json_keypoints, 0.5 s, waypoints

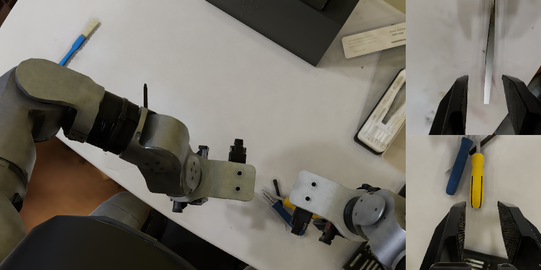R 227 -143 53, -4 26 -96, 100 10 -1, 28. L 174 23 48, 9 -20 -97, -91 -42 0, 31. Camera 111 -10 845, 16 9 -98, 50 -86 0
{"right": {"points": [232.1, -173.9, 168.8, 203.8, -144.9, 53.4, 251.2, -140.3, 52.8]}, "left": {"points": [163.1, 47.9, 165.4, 151.4, 12.7, 48.5, 197.5, 33.8, 48.5]}}

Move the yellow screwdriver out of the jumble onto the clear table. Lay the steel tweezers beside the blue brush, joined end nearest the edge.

{"right": {"points": [233.9, -176.4, 161.5, 206.3, -147.9, 45.7, 254.3, -143.6, 45.4]}, "left": {"points": [163.2, 40.7, 160.4, 151.0, 3.1, 44.3, 197.5, 23.3, 43.9]}}
